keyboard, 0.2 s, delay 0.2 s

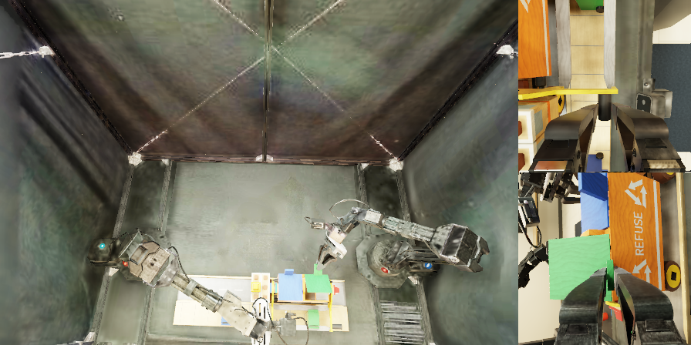R 201 1067 165, -58 43 -69, 1 86 52, 6. L 23 1146 -12, 26 97 -1, -2 0 -100, 15. Camera 1240, 0 90 44, 100 0 0

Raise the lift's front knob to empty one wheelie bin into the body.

R> f4 w1 k8 x6 L> x15
